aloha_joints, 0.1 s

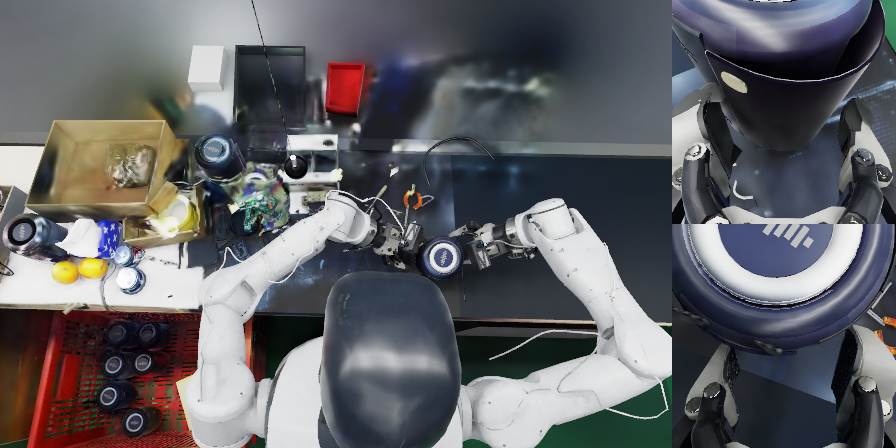R joints 12 -18 -21 -90 -98 -57 -52, 372 -258 111, -9 75 -66, 89 36 29, 71. L joints 34 -77 -30 -82 49 -55 -29, 355 -149 105, -21 -84 -51, -94 31 -12, 74. Camera 79 44 1219, 30 1 -95, 2 -100 -1
[0.595, -1.338, -0.516, -1.423, 0.854, -0.958, -0.513, 0.62, 0.207, -0.306, -0.358, -1.572, -1.705, -0.990, -0.912, 0.59]

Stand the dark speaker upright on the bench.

[0.589, -1.351, -0.526, -1.366, 0.842, -0.991, -0.483, 0.57, 0.324, -0.384, -0.512, -1.523, -1.644, -1.000, -0.921, 0.57]
